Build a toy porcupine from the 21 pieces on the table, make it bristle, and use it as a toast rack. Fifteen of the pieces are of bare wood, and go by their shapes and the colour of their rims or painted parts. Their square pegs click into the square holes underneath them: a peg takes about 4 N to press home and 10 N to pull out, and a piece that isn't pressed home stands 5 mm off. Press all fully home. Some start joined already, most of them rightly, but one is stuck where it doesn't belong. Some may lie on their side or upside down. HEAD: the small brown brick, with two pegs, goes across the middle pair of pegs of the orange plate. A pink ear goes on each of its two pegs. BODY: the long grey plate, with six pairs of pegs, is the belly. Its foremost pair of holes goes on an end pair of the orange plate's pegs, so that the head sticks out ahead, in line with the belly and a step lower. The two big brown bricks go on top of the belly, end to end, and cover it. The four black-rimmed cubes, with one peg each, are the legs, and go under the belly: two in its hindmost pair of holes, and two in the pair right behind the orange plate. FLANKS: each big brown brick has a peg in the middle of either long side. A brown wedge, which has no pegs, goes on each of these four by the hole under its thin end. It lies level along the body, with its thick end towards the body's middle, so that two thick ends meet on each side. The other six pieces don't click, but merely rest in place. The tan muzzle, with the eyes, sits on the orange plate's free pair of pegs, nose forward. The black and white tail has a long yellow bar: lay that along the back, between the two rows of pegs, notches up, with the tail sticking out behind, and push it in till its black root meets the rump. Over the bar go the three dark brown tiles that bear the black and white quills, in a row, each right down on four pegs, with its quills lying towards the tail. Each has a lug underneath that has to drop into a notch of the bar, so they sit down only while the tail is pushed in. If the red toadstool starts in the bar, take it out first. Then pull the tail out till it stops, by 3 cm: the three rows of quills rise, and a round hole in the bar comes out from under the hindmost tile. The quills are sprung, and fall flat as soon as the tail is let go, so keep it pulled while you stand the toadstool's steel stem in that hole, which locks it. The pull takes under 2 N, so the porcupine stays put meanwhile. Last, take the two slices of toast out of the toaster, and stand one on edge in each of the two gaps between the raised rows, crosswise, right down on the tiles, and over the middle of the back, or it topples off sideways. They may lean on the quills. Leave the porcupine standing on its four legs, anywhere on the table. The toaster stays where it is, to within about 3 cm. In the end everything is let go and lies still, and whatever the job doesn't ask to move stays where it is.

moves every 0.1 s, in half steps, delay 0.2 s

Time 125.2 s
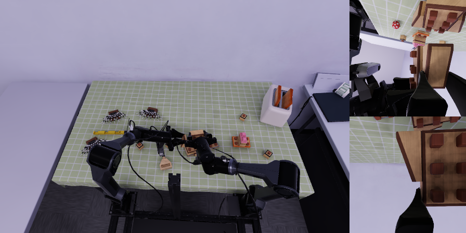C555 R524706366493550586400501492063 L510714369593536507484520597031

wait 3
L503502497
L507506493500502497490
L509504494
L507504499
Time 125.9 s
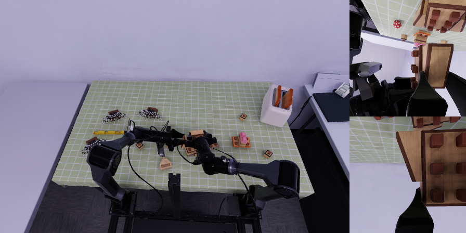C555 R524706366493550586400501492063 L511714368593536507485521597031

L504504501
L503506503
L506506503
L507506504
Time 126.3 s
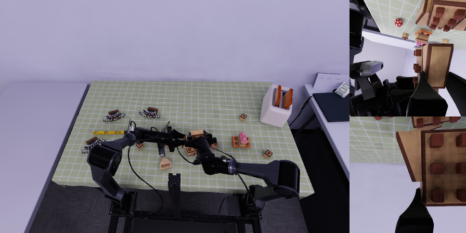C555 R524706366493550586400501492063 L512714367594534506486521597031

L508508509
L508510514
L508508514
L508506514
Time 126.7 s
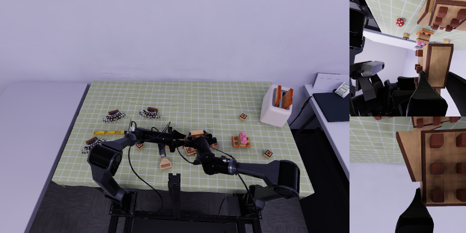C555 R524706366494550586400501492063 L512714366594534506486521597031

L508504506
L508502500
R496502499 L507504499
R496502499 L507504499
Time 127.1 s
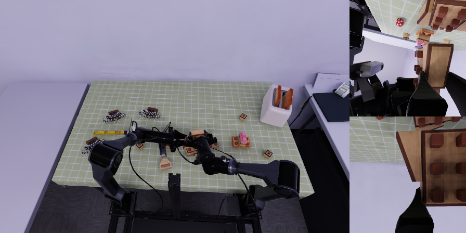C555 R524706366495550587400501493063 L513714367594534506486522597031

R496502499 L504506504
R496502499 L501506510
L503508514
L503506514
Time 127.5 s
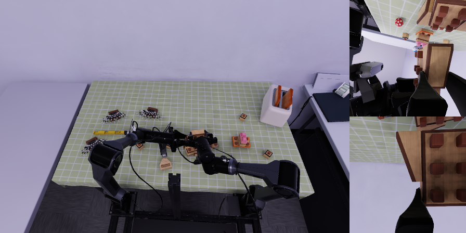C555 R525706366495550587400501494063 L514714367594534506486522597031

L501506513
R496502499 L503504509
R496502499 L503502503
R496500499 L503502503
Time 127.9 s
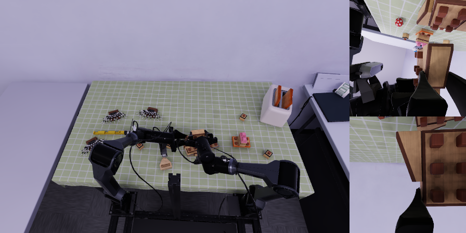C555 R525706366495550587400502494063 L514715367594534506486522597031

R496502499 L504502504
R496500499 L504504504
R496500499 L503504503
L503502503
L504502504
L503504506
L501502504
L501502504
L501502504
L501502504
L500498511501500501490
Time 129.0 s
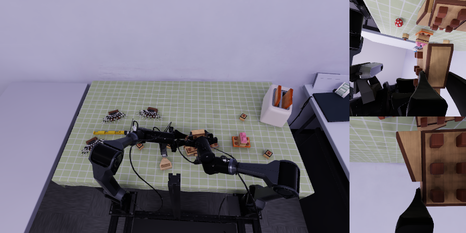C555 R525706366496550587400502494063 L514715367594535506486521597031

R496500499 L500494520503502500490
R496500499 L501496516
R494500497 L500496508
R492500494 L497498511
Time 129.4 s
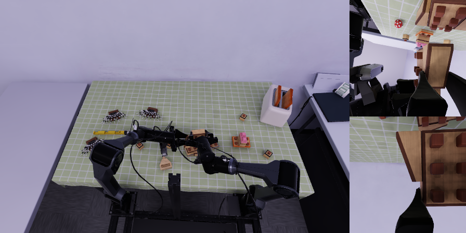C555 R526706367496549587400502495063 L515715368593535505488519597031

R492500494 L496502515
R492500494 L498502513
R490500496 L497502508
R490498496 L499500501
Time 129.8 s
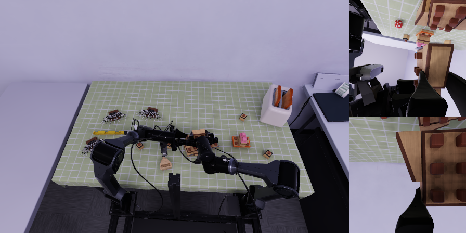C555 R526706367497549587400502495063 L515715368593535504489519598031

R490498496 L499498496
R490498496 L499498493
R490500496 L499500490
R490498496 L500500489
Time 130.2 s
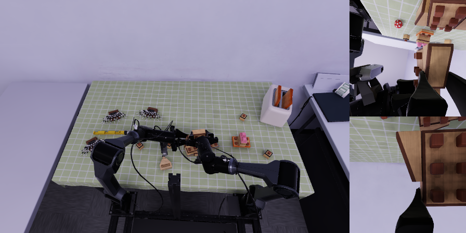C555 R526706367497549587400502495063 L515715368594535504489518598031

R490498496 L503502494
R492498497 L504502501
R490498496 L504502501
R490498496
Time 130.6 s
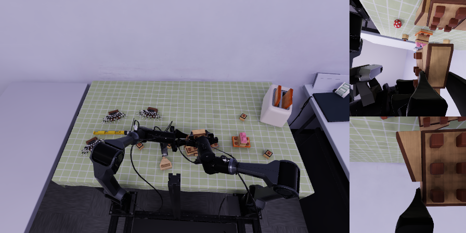C555 R526706366497550587400502495063 L515715368593535506487519597031

R490498496
R490498496
R490498496
R490498496
R489496497
R489496497
R490496496
R490496496 L503500503
R489496497 L503500506
R489496497 L503500506
R489496497 L501500507
R487498496 L501500507
R487498496 L500502508
R487496496 L500502508
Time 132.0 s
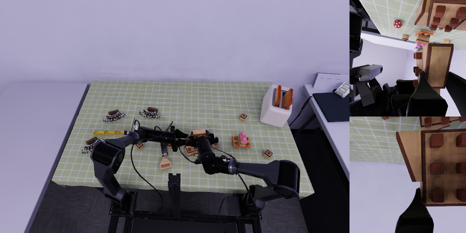C555 R526706367497549587400503495063 L515715368594535505488519597031

R487498496 L501502510
R487498496 L501502510
R485496496 L500502511
R485496496 L501500510
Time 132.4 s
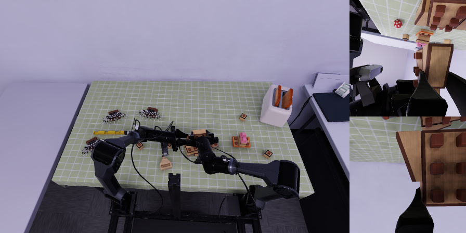C555 R527706367498549587400503496063 L516715368594535505488519598031

R485496496 L503500509
R487496496 L503498503
R496496499 L500498506
R496496499 L500498506
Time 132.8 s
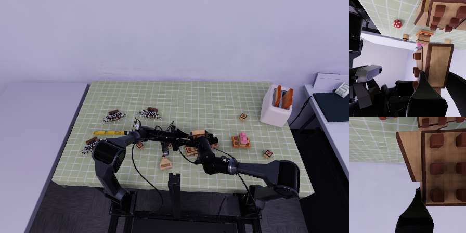C555 R525706366496550587400502494063 L516716369594535504489518598031

R497496500 L500498506
R497498500 L498498507
R497496500 L500498506
R497496500 L500498506
R497496500 L500498506
R497496500 L498498507
R497496500 L498498507
R496498499 L503498503499498499490
R493500498 L504496499500502500490
R489498497500496503490 L504494499
R485498496499494504490 L507492499500502497490
R477498494500494506490 L507492499
R473496493500492506490 L509490497
R469496491498490507490 L510490496
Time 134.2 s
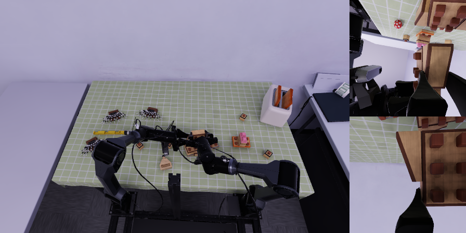C555 R525706366496550587400502494063 L517715368593535504489518598031

R465496490500488508490 L513488496
R462496490498488510490 L513486496500502494490
R458494488498486510490 L513486496500502494490
R452494488498484510490 L514484495500504494490
R448494487498482513490 L514484495502504493490
R444492485498482513490 L517482495502504493490
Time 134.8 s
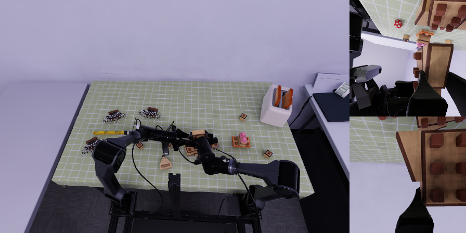C555 R525706366496549587400502494063 L517715369593535504489519598031

R438492482497480514490 L518482493502504493490
R439492484497480514490 L516482493499506493490
R438494482497480514490 L516482493496506493490
R438494482497480514490 L514482492497506494490
R438494482497478514490 L514484492500508497490
R437494481497478514490 L513484490501506496490
R437496481497478514490 L513484490504504496490
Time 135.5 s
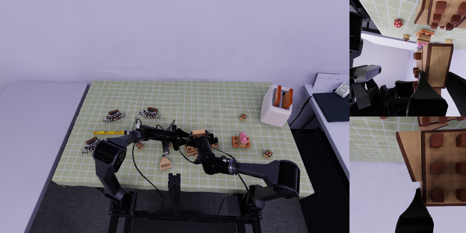C555 R526706366497549587400502495063 L517715369593535503490518598031

R437496481497476511490 L514484489504502493490
R437496481497476511490 L514484489504500493490
R435496482497476511490 L513486490502498490490
R435496482497478514490 L511486492500498489490
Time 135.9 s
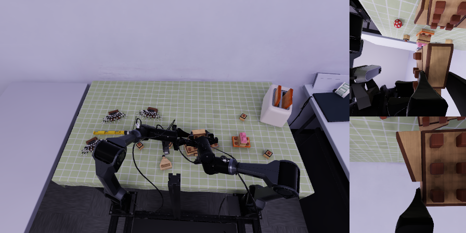C555 R526706366497549587400502496063 L517715369593536503490518598031

R434496481497478514490 L510486490499502490490
R435496479496478515490 L510484490494504491490
R437496481496480515490 L511484489497506494490
R437496481496480515490 L511484489499506496490
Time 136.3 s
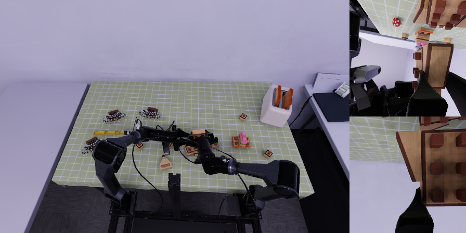C555 R526706366497549587400503495063 L518715369594534505488517598031

R447496482497482514490 L507486490499506496490
R459498487497486511490 L506488492
R466500488497488508490 L503492492497504497490
R473502490497492508490 L502494493
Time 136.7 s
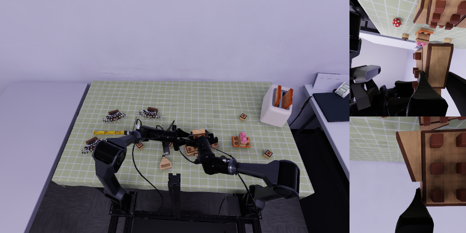C555 R526706366497549587400503495063 L517715369594535505488518598031

R473500490497490508490 L502494493
R479502493497492506490 L500494494499502499490
R486504494499494504490 L497496494
R489504494497496503490 L497498494
R494504497499498501490 L496500496
R499506499499500501490 L494500497497502500490
R504506499499502499490 L492502497
R504506499 L492502497
R504506499 L494502497
R506506500 L494502497
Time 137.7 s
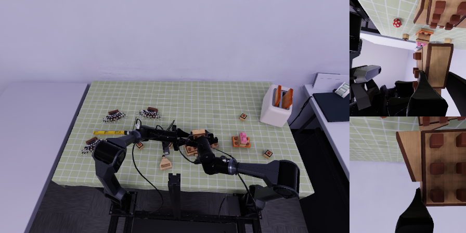C555 R526706366497549587400503495063 L517715369594535504489518598031

R506506500 L494502497
R506506500 L496502499
R506506500 L496502499
R507504502
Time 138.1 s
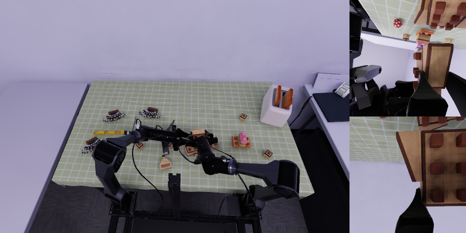C555 R525706366496549587400502494063 L517715369594535504489518598031

R507504502
R507504502
R506504500
R504504501
R504504501
R504502501
R504502501
R504502501
R504502501
R506500500
R504500501
R504500501
R504500501
R504500501
R504500501
hold
L500498500500498500514
L500498500500498500513
L500498500500498500511
R504500501 L499498504
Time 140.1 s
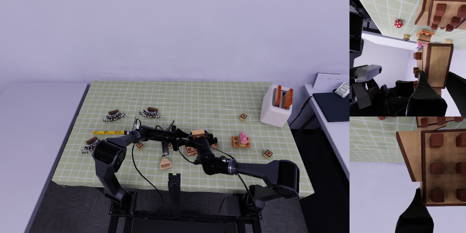C555 R525706366496549587400502494063 L517715368594535503490519598037

R504500501 L500498506
R506500500 L500500506
R504500501 L499500504
R504500501 L499500504
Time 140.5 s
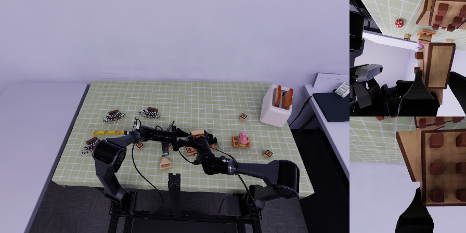C555 R525706366495550587400501493063 L517715368594534503490519598042

hold
hold
hold
hold
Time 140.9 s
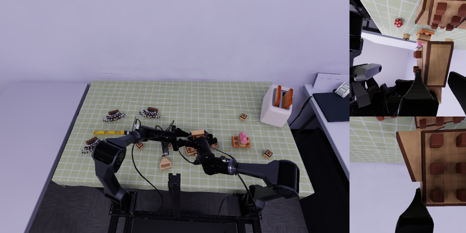C555 R525706366495550587400502493063 L517715369594535504489519598042

hold
hold
hold
hold
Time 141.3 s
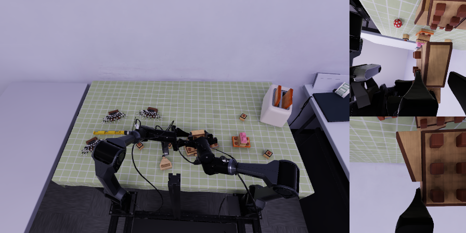C555 R525706366496549587400502494063 L517715369594535504489519598042

R511496509494508503490 L489496500
R522494517490518504490 L479492498
R538498527483530508490 L453484498
R545502532479536510490 L432480493
R546510530476538512490 L420482489501502507500
R546514528474538514490 L417488486504500513500
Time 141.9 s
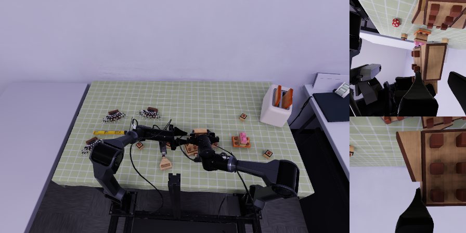C555 R529706369504554584400499505063 L512713370593535506487518597042

R544518525471538517490 L423494478510506524500
R539520523471538517490 L428500469512512530500
R535522519471536519490 L451504464515522536500
R534524517473534521490 L472504466516530534500
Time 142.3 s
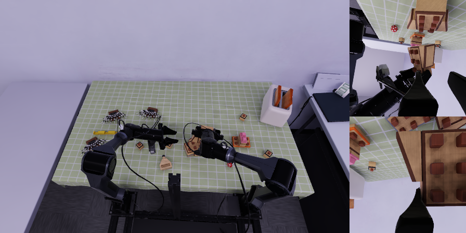C555 R537708373518566573404495528063 L499711369590542508485513598042

R529524516473534524490 L496502476518534533500
R525524514473534524490 L514500480518536530500
R521524516473532526490 L534498486519538529500
R518522516474532528490 L547500494519540526500
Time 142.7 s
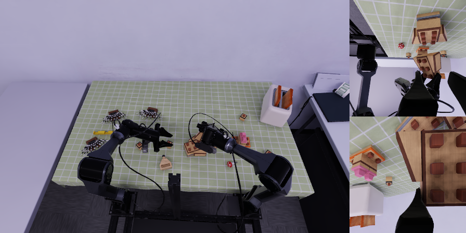C555 R543712376525579557413492549063 L495711364582558501498501600042

R515522516474530531490 L561506502517538523500
R513522516476530532490 L572510508517534520500
R508520517477528534490 L579512512514526517500
R505520517477528534490 L582514518513520513500
